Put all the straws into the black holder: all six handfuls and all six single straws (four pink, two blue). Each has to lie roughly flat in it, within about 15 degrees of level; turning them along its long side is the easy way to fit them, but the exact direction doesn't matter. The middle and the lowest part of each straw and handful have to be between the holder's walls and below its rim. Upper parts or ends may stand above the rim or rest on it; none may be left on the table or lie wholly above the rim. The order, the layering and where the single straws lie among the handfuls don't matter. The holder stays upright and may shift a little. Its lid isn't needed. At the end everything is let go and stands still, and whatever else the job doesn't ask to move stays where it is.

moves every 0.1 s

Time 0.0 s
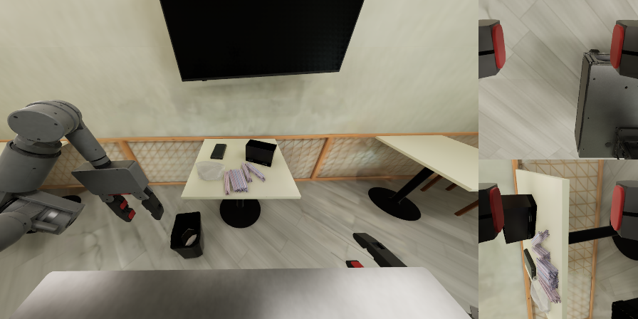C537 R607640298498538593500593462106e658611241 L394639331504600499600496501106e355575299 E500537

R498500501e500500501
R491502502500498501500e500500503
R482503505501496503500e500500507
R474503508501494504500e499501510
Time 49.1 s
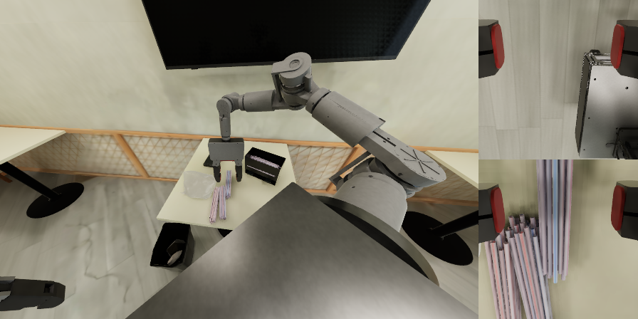C542 R485666387499600500600501501106e547536364 L359639247503600501579497561106e347576199 E462542

R501521498500503500500
R500521500
R499517500
R498511500
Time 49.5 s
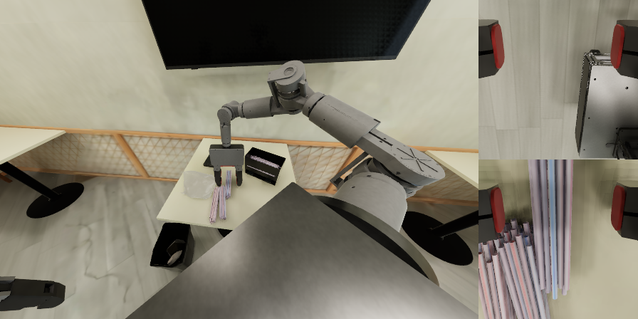C542 R485674386500600500600500500106e547540364 L359639247503600501579497561106e347576199 E462542

R497505500
R497501501
hold
hold
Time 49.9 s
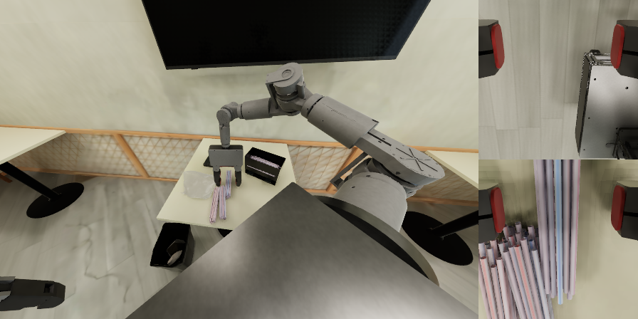C542 R484675386500600500600500499106e546541364 L359639247503600501579497561106e347576199 E462542

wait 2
R500502500500500500460
R500504500500500500460
R500505500500500500460
R500505500500500500460
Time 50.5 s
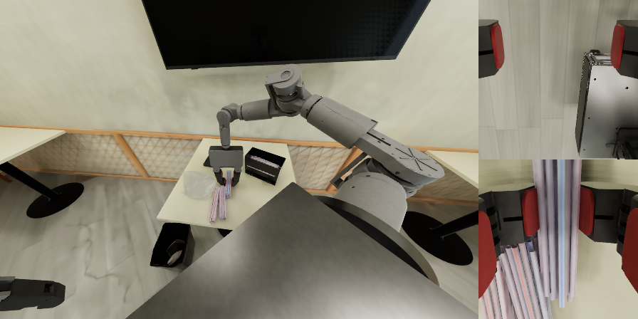C542 R484677386500600500600500499026e545542364 L359639247503600501579497561106e347576199 E462542

R500503501500500500472
hold
R500498500
R500496500
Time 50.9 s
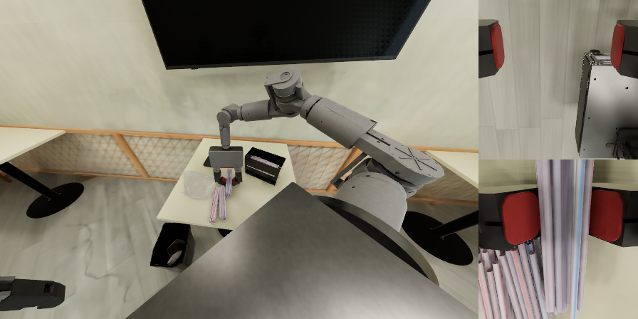C542 R484677386500600500600500499003e545542364 L359639247503600501579497561106e347576199 E462542

R500484500
R500473500
R499461500
R499453500
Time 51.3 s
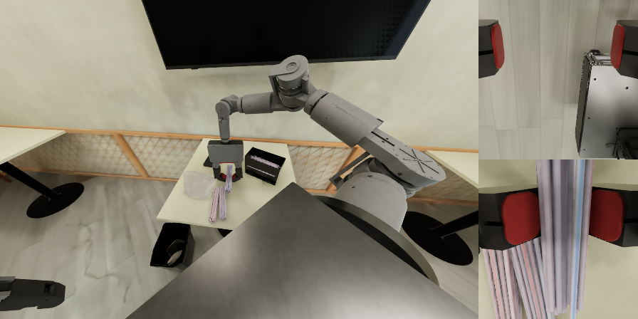C542 R485665386500600500600500500003e546536363 L359639247503600501579497561106e347576199 E462542

R501447501
R503445501500498500498
R513447504500492500498
R522449507500488500498
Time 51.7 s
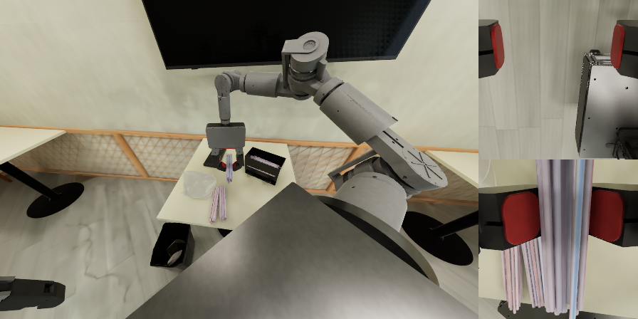C542 R488642387500600500600500508003e551526360 L359639247503600501579497561106e347576199 E462542

R532458510500483500498
R540466512500479500498
R545480515500475500498
R549492516500473500498
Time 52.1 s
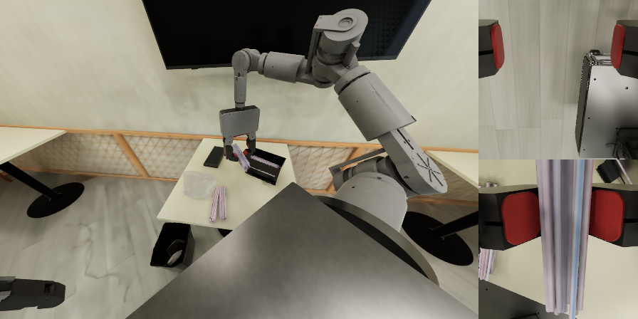C542 R504629393500600501591500541003e565518361 L359639247504600501579497561106e347576199 E462542

R552497517500473500498
R552499517500472500498
R548499516500474501498
R545499514500476501498
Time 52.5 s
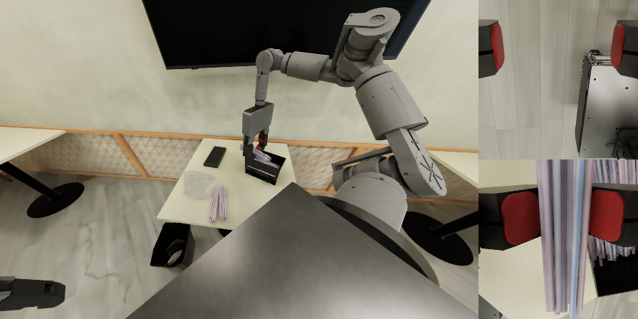C542 R526629400500600500567500574003e583518363 L359639247504600501579497561106e347576199 E462542

R537500512500481500498
R530500510500485500498
R519500506500490500498
R509500502500495500498
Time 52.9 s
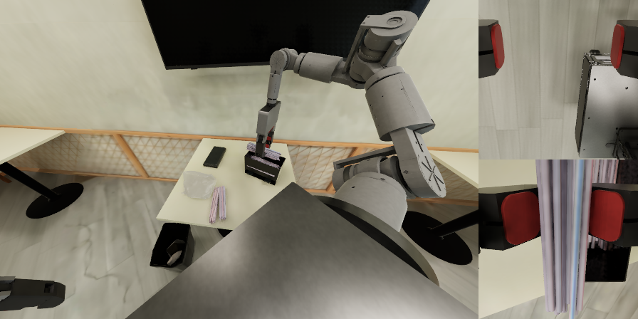C542 R537629403499600500552500586003e592520362 L359639247504600501579497561106e347576199 E462542

R504500501
hold
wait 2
R499503500
R499505501
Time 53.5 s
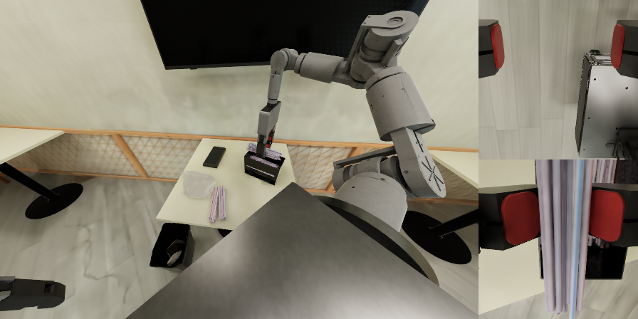C542 R538629403500600500550500586003e593520362 L359639247504600501579497561106e347576199 E462542

R499509502
R499512502501500501498
R499512501503500504498
R500511501504500507498
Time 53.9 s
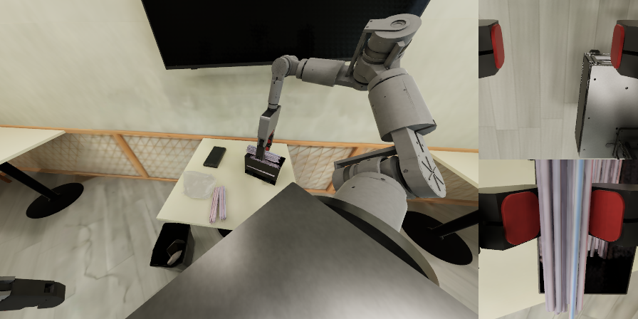C542 R537635403496600503549500587003e597521362 L359639247504600501579497561106e347576199 E462542

R500506501504501507498
R500502501503501506498
R500499501501500503540
R500498501500500501540
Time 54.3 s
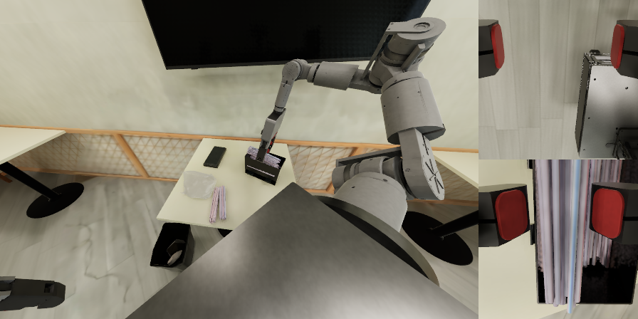C542 R538636403489599506550500586038e606522360 L359639247504600501579497561106e347576199 E462542

R500492500500500500540
R500486500500500500540
R500482500500500500540
R500481499500500500526
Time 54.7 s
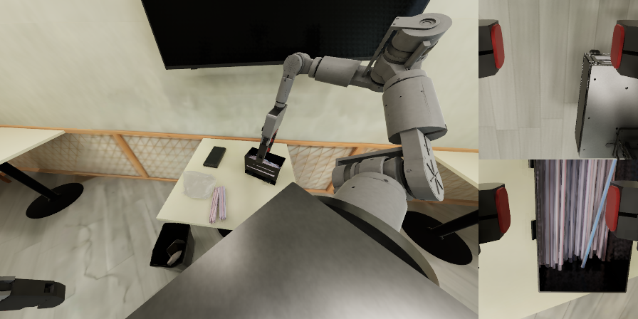C542 R538630403490599506550500586102e606521359 L359639247504600501579497561106e347576199 E462542

R499485500500500500509
R500489500
R500494500
hold
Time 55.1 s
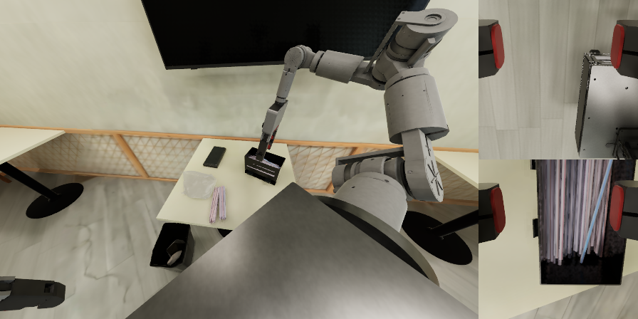C542 R538626404490599506551500586106e605519359 L359639247504600501579497561106e347576199 E462542

hold
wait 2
R496500496500501500500
R492500494500503500500
R484500488500507499500
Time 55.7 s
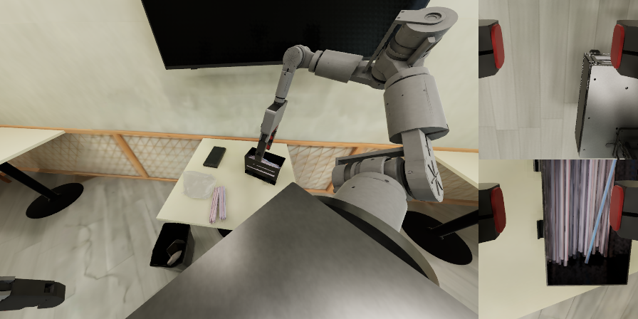C542 R536626402490599506554500584106e603518358 L359639247504600501579497561106e347576199 E462542

R478500483500510499500
R470500477499512499500
R465500474499514498500
R460500470499516498500
